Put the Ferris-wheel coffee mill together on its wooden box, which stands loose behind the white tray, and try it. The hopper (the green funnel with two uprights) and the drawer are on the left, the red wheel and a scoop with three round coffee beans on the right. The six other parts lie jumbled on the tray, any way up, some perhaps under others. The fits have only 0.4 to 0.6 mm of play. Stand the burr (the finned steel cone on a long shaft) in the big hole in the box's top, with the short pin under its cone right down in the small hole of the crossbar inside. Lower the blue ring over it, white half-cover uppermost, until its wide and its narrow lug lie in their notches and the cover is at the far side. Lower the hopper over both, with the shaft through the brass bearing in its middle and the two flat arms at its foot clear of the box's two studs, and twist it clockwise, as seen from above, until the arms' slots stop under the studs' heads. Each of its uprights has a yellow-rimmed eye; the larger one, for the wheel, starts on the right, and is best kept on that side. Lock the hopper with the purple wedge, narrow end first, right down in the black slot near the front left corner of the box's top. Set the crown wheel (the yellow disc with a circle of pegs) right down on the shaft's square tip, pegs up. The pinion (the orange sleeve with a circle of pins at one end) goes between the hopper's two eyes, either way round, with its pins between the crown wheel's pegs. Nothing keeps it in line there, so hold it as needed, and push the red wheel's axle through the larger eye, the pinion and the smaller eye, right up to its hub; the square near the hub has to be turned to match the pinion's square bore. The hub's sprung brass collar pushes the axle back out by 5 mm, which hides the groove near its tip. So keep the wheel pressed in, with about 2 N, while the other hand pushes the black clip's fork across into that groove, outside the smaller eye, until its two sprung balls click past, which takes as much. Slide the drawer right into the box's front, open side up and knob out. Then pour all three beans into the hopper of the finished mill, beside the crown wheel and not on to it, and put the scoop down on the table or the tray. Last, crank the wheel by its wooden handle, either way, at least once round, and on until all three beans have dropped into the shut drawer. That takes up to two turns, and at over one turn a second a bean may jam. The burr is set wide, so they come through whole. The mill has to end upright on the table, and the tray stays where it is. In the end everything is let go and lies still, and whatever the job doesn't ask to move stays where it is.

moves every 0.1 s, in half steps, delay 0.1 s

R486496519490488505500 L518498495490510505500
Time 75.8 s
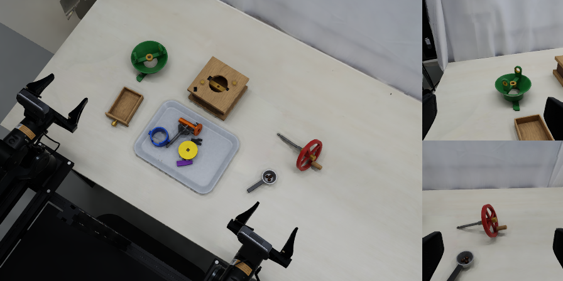C572 R538774294555523580583497444099 L408773374550520584583516447100

R474490536481476509500 L536498492481520513500
R463484551474468511500 L554496489476528518500
R459482557472466510500 L560494489473530519500
R456488562470466510500 L565496487473530519500
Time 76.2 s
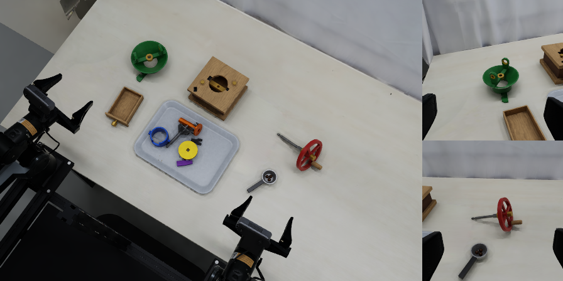C572 R534773299542534584590496456099 L414773373556532576576516437100

R455492564470464510500 L567500485473530521500
R450498566469464507500 L570504484475530521500
R446502567469464507500 L570508482475530521500
R442508566469464505500 L573512481475530521500
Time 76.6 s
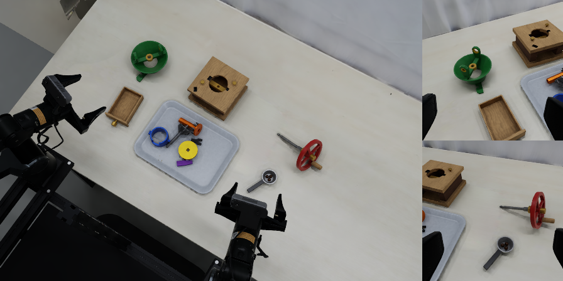C572 R526772310522551583597495477099 L424773370563550560562514423100

R441512563472466504500 L574514477476530522500
R457510545480476502500 L554510481483524516500
R455512543480476502500 L553514479483522514500
R448516547479474502500 L558518476483524516500
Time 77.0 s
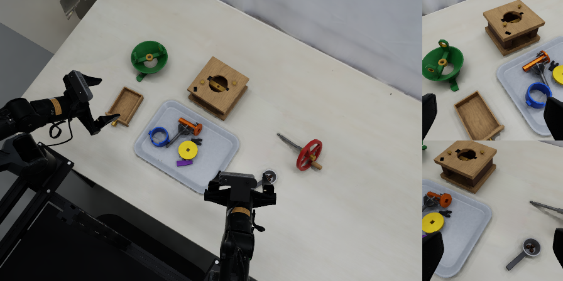C572 R517774319507564577600496495099 L434775367564563544548511413100

R452514542481476500500 L553516479485520514500
R448518540481476500500 L554518475487520515500
R441526540479474500500 L557524472485522516500
R443524537481476500500 L553524472486520517500
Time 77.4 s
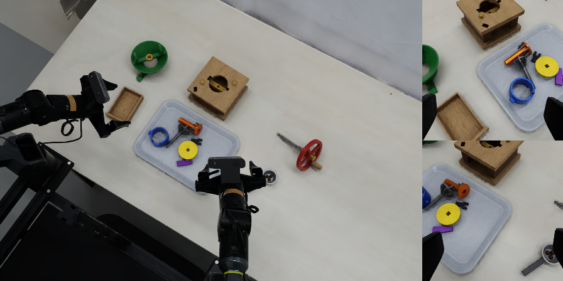C572 R509778326496573568599497509099 L442779364563572531537507407100

R444526533483478501500 L549522471487520515500
R450524526485480500500 L542522471488518513500
R455522524485482500500 L537520474490516512500
R462518520487484500500 L532518477491512510500
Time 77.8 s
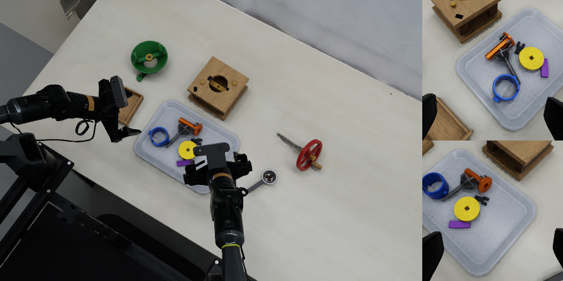C572 R500782332488579560598498522099 L449783360558579519527504404100

R470514516490488499500 L527512481494510506500
R480508511494492500500 L519508487494508505500
R483506507496494501500 L516506488494506505500
R485506508496494499500 L516506488494506505500
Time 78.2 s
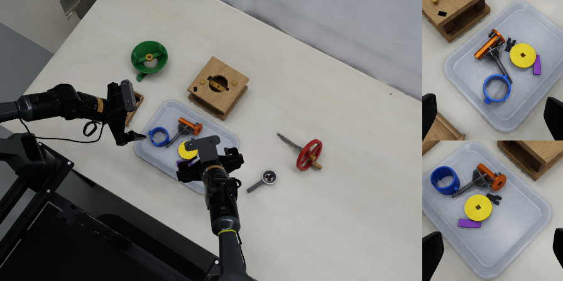C572 R495785334484582555596500528099 L453786358556582514522502402100

R483506507496494499500 L517506486496506505500
R483506507496494501500 L515508486497506503500
R485508508496494501500 L514508488495506503500
R485508508496494499500 L514506490497504503500
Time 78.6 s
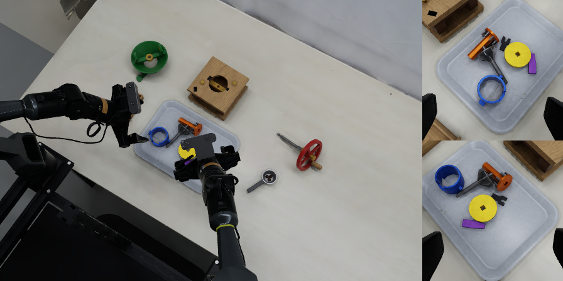C572 R493786335483583552595500531099 L454787356554583511519501402100

R490504505496494499500 L511502493
R495500503 L508500494
L505500497
L505500497
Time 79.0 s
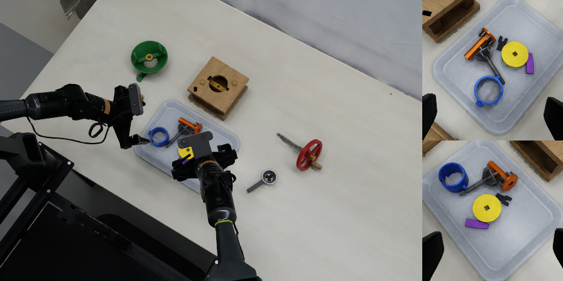C572 R491787335482584551594500533099 L455787355554584510517500402100

L505500497
L505500497
L503502497
hold
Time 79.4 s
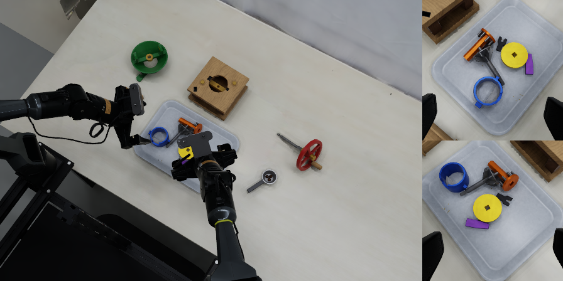C572 R491787335482584550594500534099 L456787355554584509517500402100

hold
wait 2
R486510517497488497494 L496490513494500494500
R470522530494472494494 L494482527488500486500
R458530541492460491491 L496466541487500475500
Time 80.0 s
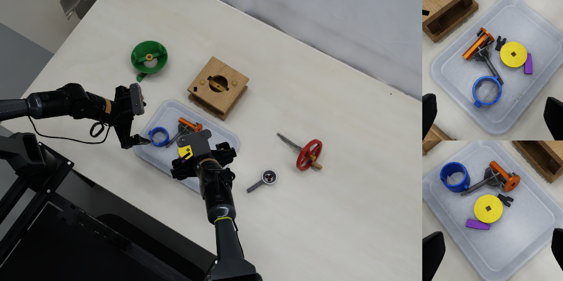C572 R490788337480585548593500537095 L456787356554584508518498402100

R453534542492456491494 L503450545490500465500
R452536540494456494492 L507438550498498460500
R451538537493456496494 L510428555503496455500
R463528524495468496500 L508442542507498464500
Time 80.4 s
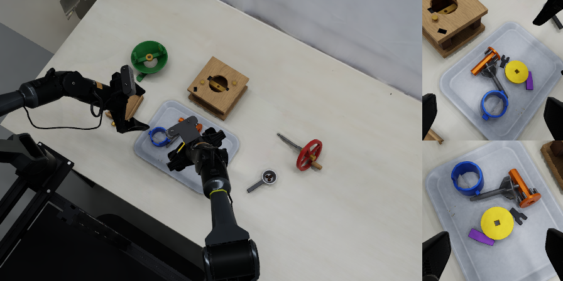C572 R483794344474588539582499558085 L456781364567574504519489402100

R462528522496468499494 L503442543511496466500
R459532525498466499495 L500438548514494467500
R464528520500470500500 L498444541513494471500
R462532522499468502494 L495442544515492471500
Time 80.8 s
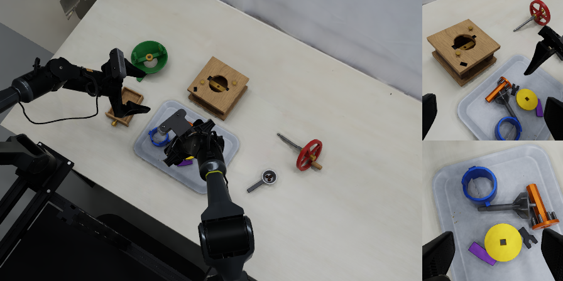C572 R477799349468589532570500572078 L457772373579560511520490403100

R462532522499468502494 L492442546517490472500
R462530520499470502500 L491446543518490474500
R466528517501474503494 L492456531515492479500
R467526511501476503494 L492466520511496485500
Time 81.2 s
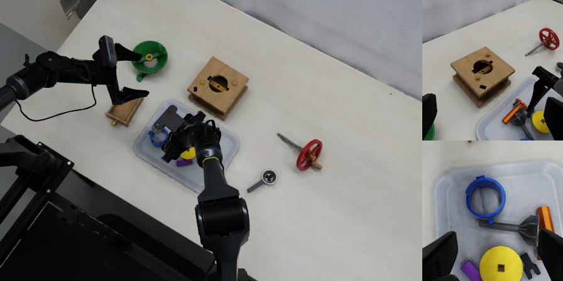C572 R472805354462589526557500582071 L456765381586548520525496403100

R472522510501478503500 L494474513508496488500
R475518507499482502500 L493480508507498492500
R479514506499484502500 L494482505504498493500
R485510502499490502500 L495486503504498493500
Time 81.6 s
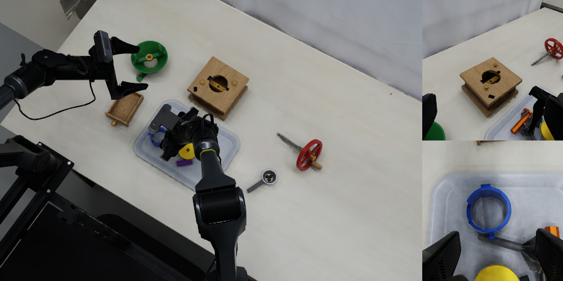C572 R468809356458588523548500588067 L455762384587543523526498404100

R485508500499490502500 L498486499504498495500
R485508500499490502500 L499488497
R483510501499490502500 L497492497
R483510501501490503500 L496492499
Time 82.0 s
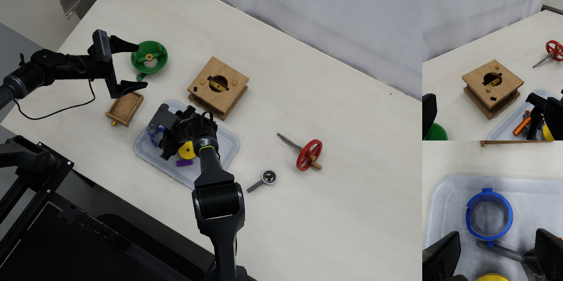C572 R467811357457588521543500590067 L455761384588542524527499404100

R487506500499492502500 L496492499
R490502497 L496496499
R493498496
R495498494
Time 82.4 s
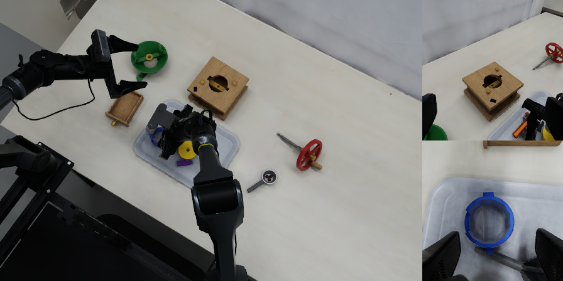C572 R465812358455587520540500591067 L455760384588541525527499404100

R495498494
R495498494
R495498496
R497498497
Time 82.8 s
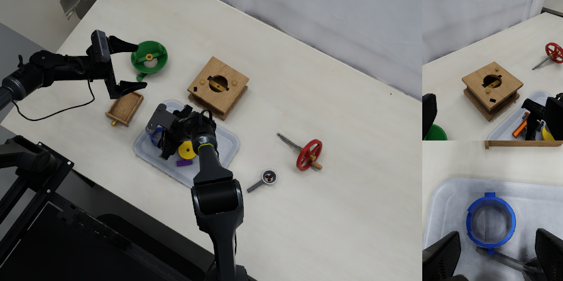C572 R465812357455587519540501592067 L455760384588541525527499404100

hold
hold
hold
R487520502
R474538504501500503500
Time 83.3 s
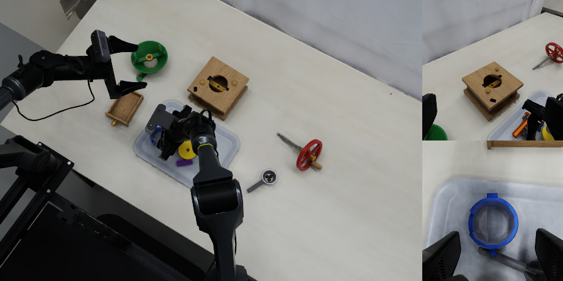C572 R465812357455587518539501592067 L455760384588541525527499404100

R470546508
R476546511
R486534512
R492524512
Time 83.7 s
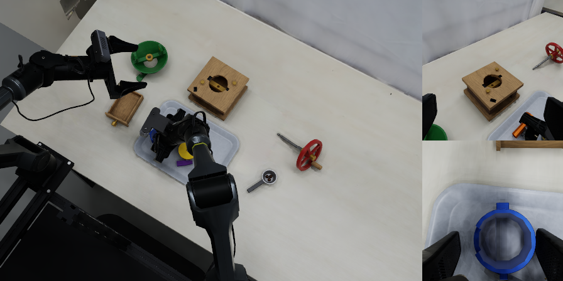C572 R460819356453587517538503592067 L455760384588541525527499404100

R498512512
R501506511
R503504509
R503504509
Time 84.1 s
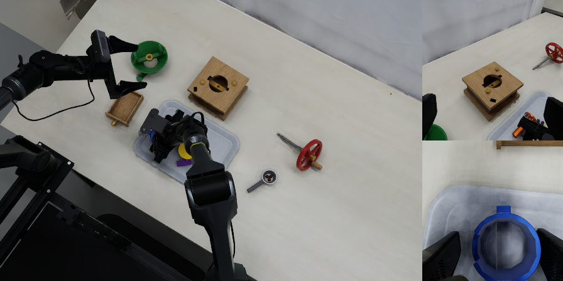C572 R459820357453587517539503592067 L455760384588541525527499404100

R502502507503500499474
R501502504503500499474
R502500501503500499487
R502500501503500499488
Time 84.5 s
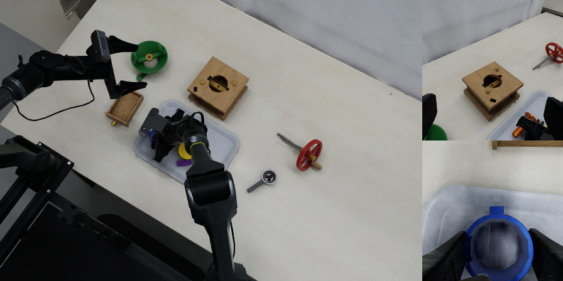C572 R459821358454587518539501592054 L455760384588541525527499404100

R502502501500500500488
R503502499500500500488
hold
R501500496
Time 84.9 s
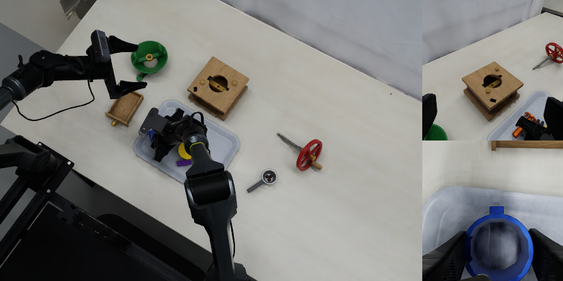C572 R459821358454587519539500592054 L455760384588541525527499404100

hold
R503500497
hold
R501498496
R503498497
R503498499
R503490499
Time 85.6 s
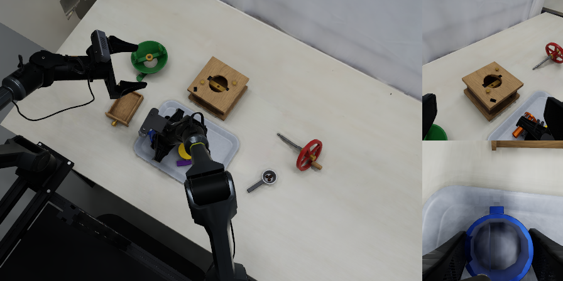C572 R459821358454587519539501592054 L455760384588541525527499404100

R502482501
R502462501
R502444501
R499442502
R499446504
